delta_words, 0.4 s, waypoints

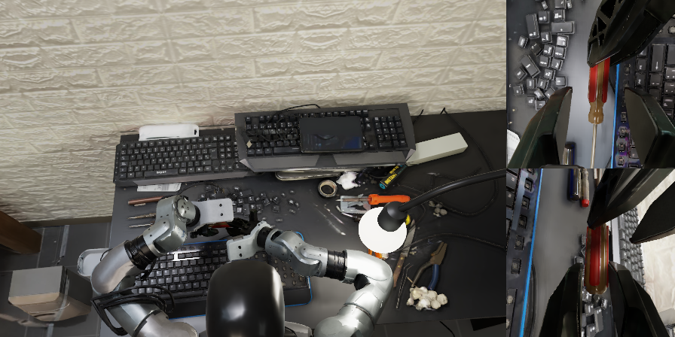R -77 920 343, -78 45 44, -6 -75 65, 17. L -110 897 341, 39 90 19, 11 16 -98, 39. Camera 1014, -2 88 48, 100 2 0

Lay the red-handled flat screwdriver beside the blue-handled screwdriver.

R right 0 tipaway 0 close 17 L down 22 away 2 cw 1 close 9
